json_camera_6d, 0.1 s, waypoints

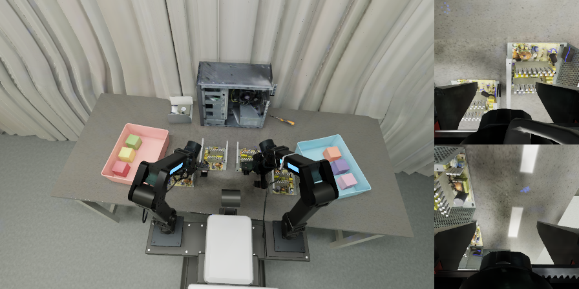R 174 150 1085, -33 47 82, -4 86 -51, 84. L -119 135 1094, 2 34 94, -100 -5 4, 83. Camera 1146, 0 -51 -86
{"right": {"position": [0.174, 0.150, 1.085], "rotation": [0.943, 0.198, 0.268, -0.037, 0.861, -0.506], "gripper": 0.084}, "left": {"position": [-0.119, 0.135, 1.094], "rotation": [-0.064, 0.939, -0.338, -0.998, -0.053, 0.043], "gripper": 0.083}}

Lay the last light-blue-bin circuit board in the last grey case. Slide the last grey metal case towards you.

{"done": true}
